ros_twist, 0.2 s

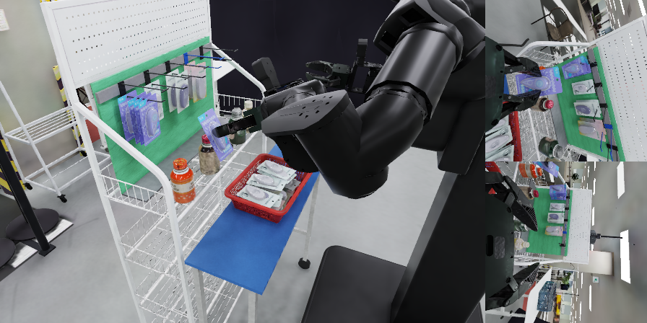R 340 -233 278, 99 15 7, 14 -99 9, 89. L 439 191 215, 88 -2 -48, -13 -97 -19, 32. Camera 50 872 618, 36 -76 -54, -91 -42 0

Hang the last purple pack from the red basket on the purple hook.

right_twist: {linear: {x: 0.000, y: 0.000, z: 0.000}, angular: {x: 0.00, y: 0.00, z: 0.00}}
right_gripper: {position: 0.089}
left_twist: {linear: {x: 0.117, y: 0.072, z: 0.097}, angular: {x: -0.03, y: -0.67, z: 0.07}}
left_gripper: {position: 0.019}
